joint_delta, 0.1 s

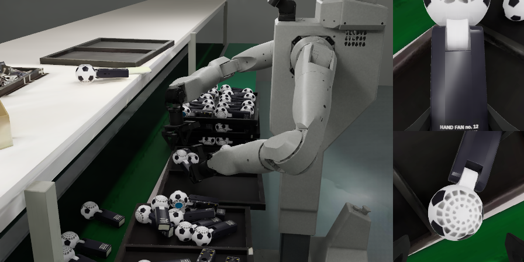R joints -67 -26 84 95 13 -3 82, 509 65 177, -10 13 -99, 44 89 8, 88. L joints 18 68 -63 -118 50 12 -3, 428 153 87, 52 -62 -59, -76 -65 0, 44. Camera 195 1792 880, 13 -93 -34, -99 -14 0

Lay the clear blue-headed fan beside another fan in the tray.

R520506517486515501480502 L500500500500500500500456
